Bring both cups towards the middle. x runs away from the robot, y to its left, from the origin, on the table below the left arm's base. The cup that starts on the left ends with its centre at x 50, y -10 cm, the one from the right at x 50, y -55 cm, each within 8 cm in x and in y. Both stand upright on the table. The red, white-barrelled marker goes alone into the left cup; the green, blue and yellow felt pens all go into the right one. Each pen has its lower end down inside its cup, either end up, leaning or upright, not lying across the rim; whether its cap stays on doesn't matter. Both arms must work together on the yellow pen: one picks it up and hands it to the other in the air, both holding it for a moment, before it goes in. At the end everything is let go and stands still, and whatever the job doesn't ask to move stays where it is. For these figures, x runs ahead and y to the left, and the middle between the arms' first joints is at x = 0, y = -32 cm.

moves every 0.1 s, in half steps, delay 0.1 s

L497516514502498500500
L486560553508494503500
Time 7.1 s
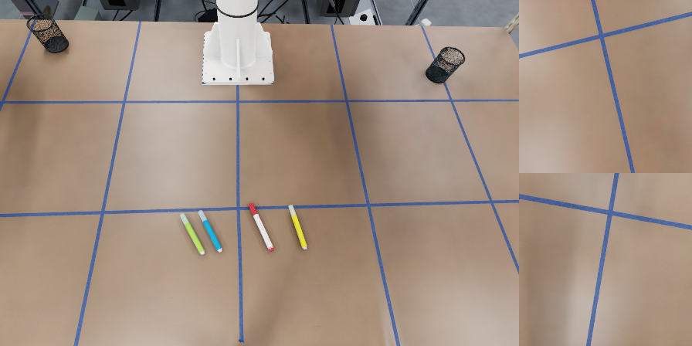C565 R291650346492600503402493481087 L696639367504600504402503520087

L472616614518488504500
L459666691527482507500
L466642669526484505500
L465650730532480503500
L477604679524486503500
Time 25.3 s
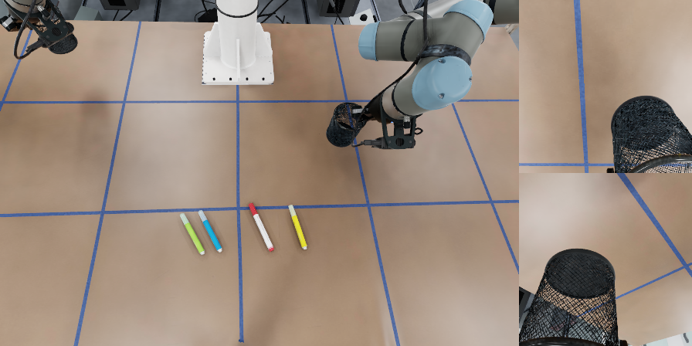C565 R351641420447574542438500421009 L578657361498591542400500496010

R502492498
R502496498
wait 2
R504504496
R512522485
R526546469500504500492
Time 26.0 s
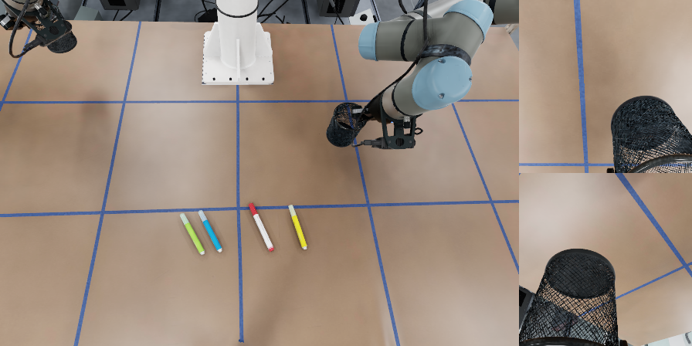C565 R351640419447574542438500422009 L578657361498591542400500496010

R544576444500508502492
R565604419500512502492
R588624393500516502492
R611636369502518502492
R633640345502520500492
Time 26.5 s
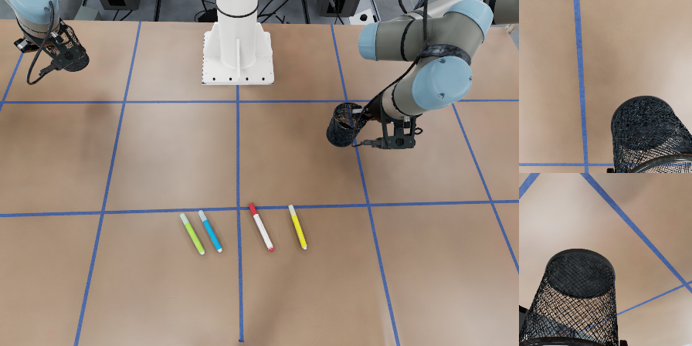C565 R359652410449573544434500425009 L578657361498591542400500496010

R652634325500522500492
R622598360500518500492
R633586349500518500492
R644572339500520500492
R664562321500522500492
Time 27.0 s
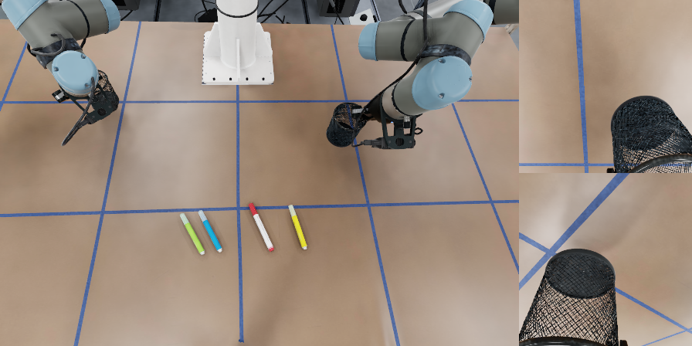C565 R378671387453573549427500432009 L578657361498591542400500496010

R632544355500518500492
R639528350500518500492
R639512352500518498492
R645500347500518498492
R643488351498518498492
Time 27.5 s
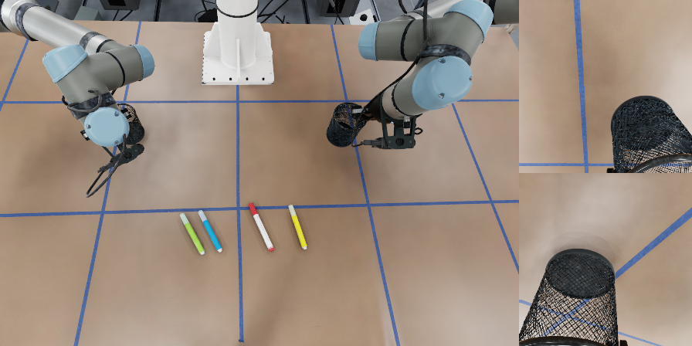C565 R400678364458573554421500439009 L578657361498591542400500496010

R631478363498516498492
R609474387498514498492
R581476416500510498492
R552484445500508500492
R530490469
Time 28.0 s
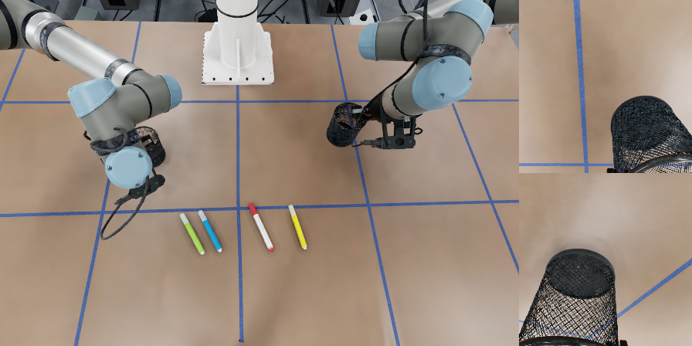C565 R418675345463574557416500446009 L578657361498591542400500496010

R514494483
R507496493
R502498496
hold
hold
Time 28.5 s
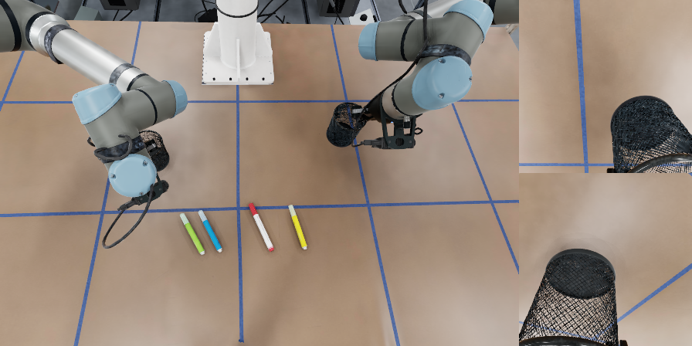C565 R421674343464573557415500447009 L578657361498591542400500496010

hold
R500500496 L492508495
R502500496 L487516491
R502502496 L479524486
R504504496 L476532483
R505504494 L474534481
R505506494 L472536481
R504506496 L472536481
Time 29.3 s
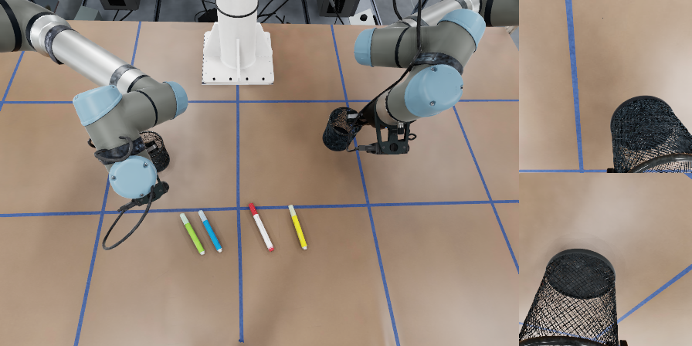C565 R421675342464573558415500447009 L575661359498591542400499496010

R504506496 L472536481
R504506496 L472538481
R504506496 L472538481
R504506496 L472538481
R504506496 L472538481
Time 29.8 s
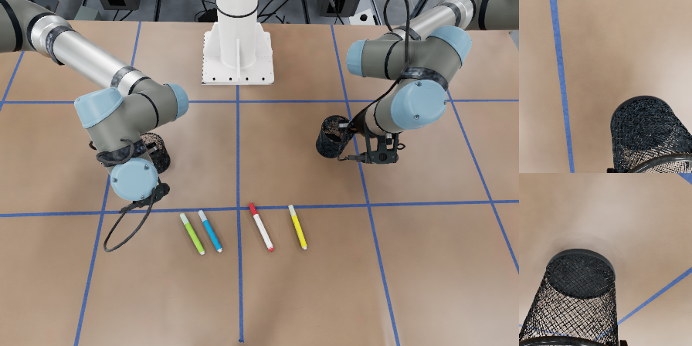C565 R422676341464573558415500447009 L571666356498591542400499496010

R504506496 L472538481
R504506498 L472536481
R504506498 L472536481
R506506499 L472536481
R506506499 L472536481
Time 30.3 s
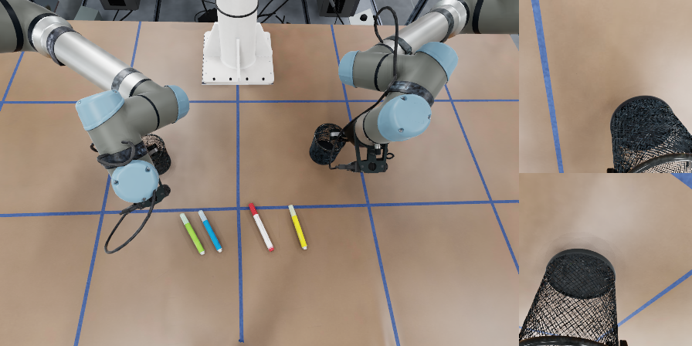C565 R422676341464573557415500447009 L567671353498591542400499496010

R506506499 L472538479
R506506499 L472538479
R506506499 L472538481
R506506499 L472536481
R511514493 L472536481
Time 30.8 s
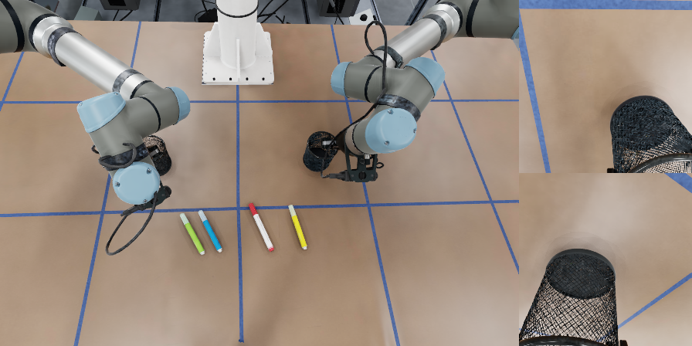C565 R422677340464574557415500447009 L562676349498591542400500496010

R515522488 L472536481
R520528482 L472536481
R518530486 L479534486
R513530491 L485532492
R508522497500498498532 L490524497500500498530
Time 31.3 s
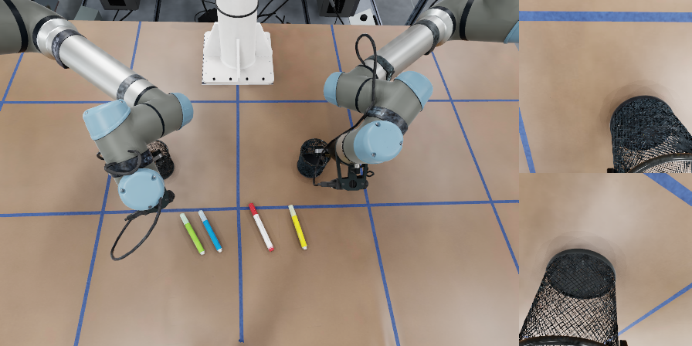C565 R424680338464574557415500447009 L559681347498591542400500496009

R504516500500498498532 L494516499500500498530
R504510500500498500532 L498510502500500498530
R502506502500498500532 L498506502502500500530
R502504502500500500523 L500504502502500500520
R502504502500500500508 L500504502502500500506
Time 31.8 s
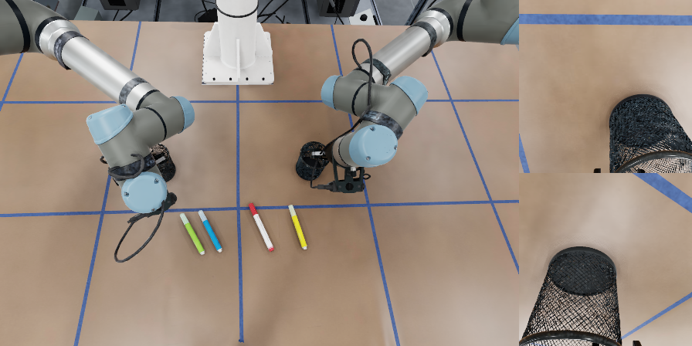C565 R425682337464574557415500447036 L558683346498591542400500496036

R502494502496500498500 L500492502496500500500
R502484502491500493500 L500478500490500499500
R502474502487500491500 L500466500484500498500
R500468500483500490500 L500460500480500498500
R498462498483500488500 L502456500478500500500
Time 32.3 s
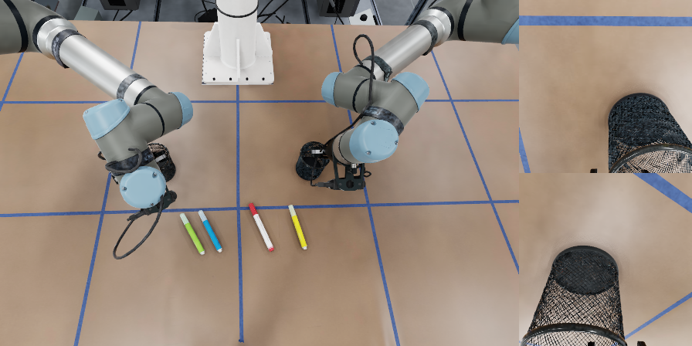C565 R425680338466576555415500447040 L558681346499592539400500496039

R498462498481500488500 L502456500478500500500
R498462498481500488500 L502454500478500500500
R498462500481500488500 L502454500478500500500
R498460500481500488500 L502452500478500500500
R498460500481500488500 L500452500478500500500
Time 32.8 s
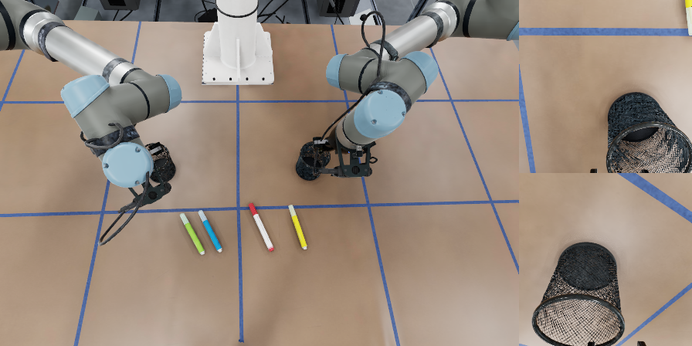C565 R426674337471584547415500447040 L558673346499596527400500497039

R498460500481500488500 L500452500478500498500
R498460498481500490500 L500454500478500498500
R498470500485500492500 L500466500484500498500
R498480500490500495500 L502478502490500499500
R498490500494500497500 L502488502
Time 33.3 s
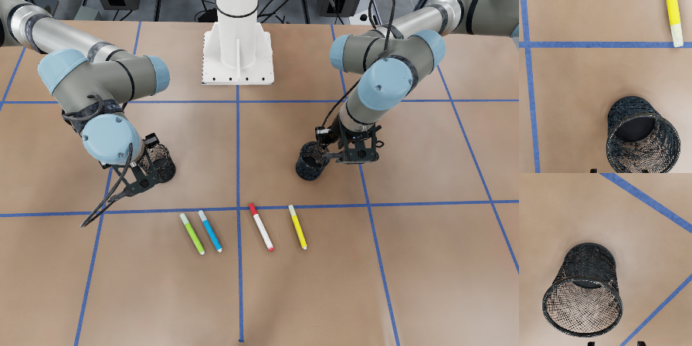C565 R426668337476589539415500447040 L558666345500599517400500497039

R498496500 L502496502
hold
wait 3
L492508495500498500500
L471522473496494498500
L440542441492486495500
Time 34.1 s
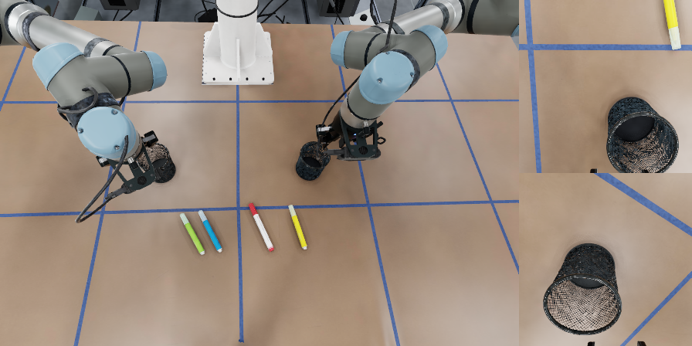C565 R425668337476589538415500447040 L558666345500599516400500496039

L399562407489478493500
L362580380483472492500
L328590363479466492500
L302592356477460493500
L341570390480468496500
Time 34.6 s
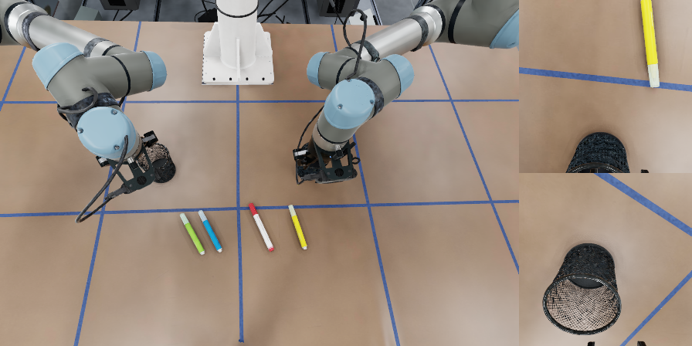C565 R425668337476589538415500447040 L542676331502600509401503485039

L334564396480468496500
L335556406480468498500
L332550413480468500500
L343540425482470500500
L375528444486476500500
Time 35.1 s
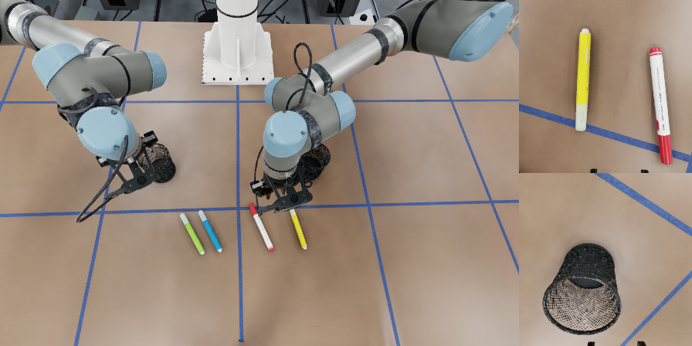C565 R425668337476589538415500447040 L517686315503600499406503467039

L415516465490484501500
L448508480494490501500
L473504491
L484502496
L492500499
